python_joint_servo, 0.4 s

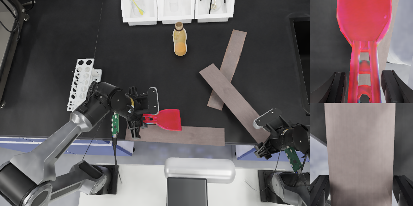R joints 4 55 -22 6 55 -32, 131 -267 62, 15 11 -98, 57 -82 -1, 64. L joints -31 77 -51 -12 62 56, 189 136 131, 3 -21 -98, -99 -13 -1, 35. Camera -20 -9 834, 34 14 -93, 4 -99 -14
right.servo_j([0.077, 0.958, -0.386, 0.112, 0.951, -0.561])
right.gripper.move(0.064)
left.servo_j([-0.540, 1.345, -0.896, -0.209, 1.088, 0.982])
left.gripper.move(0.035)

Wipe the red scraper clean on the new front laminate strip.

right.gripper.move(0.024)
left.servo_j([-0.831, 1.476, -0.944, -0.121, 1.045, 0.853])
left.gripper.move(0.000)
